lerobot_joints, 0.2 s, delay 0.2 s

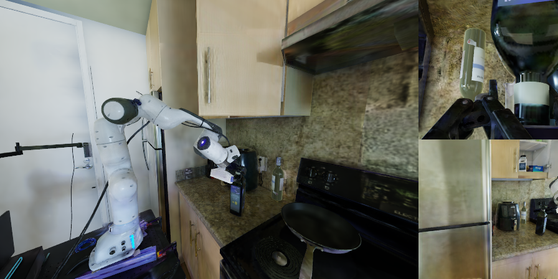R joints -1 -7 -25 -135 81 160 -105, 563 -260 261, 78 3 -62, -7 100 -3, 48. Camera -41 -739 563, 61 78 -14, 79 -61 -1
{"j1.pos": -0.9, "j2.pos": -7.5, "j3.pos": -25.1, "j4.pos": -134.6, "j5.pos": 81.2, "j6.pos": 159.9, "j7.pos": -104.7, "grip.pos": 55}

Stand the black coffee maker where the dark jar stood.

{"j1.pos": -0.7, "j2.pos": -8.7, "j3.pos": -24.9, "j4.pos": -136.3, "j5.pos": 82.9, "j6.pos": 159.1, "j7.pos": -105.3, "grip.pos": 80}
